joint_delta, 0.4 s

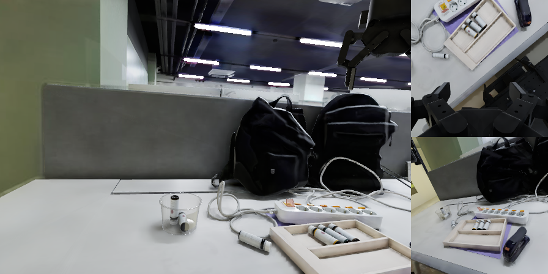R joints -203 -117 115 -90 -89 19, 336 7 383, 2 1 -100, -67 -75 -2, 85. Camera 33 383 312, 97 -20 -10, -19 -98 6

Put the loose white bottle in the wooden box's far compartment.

R539572511417498406500
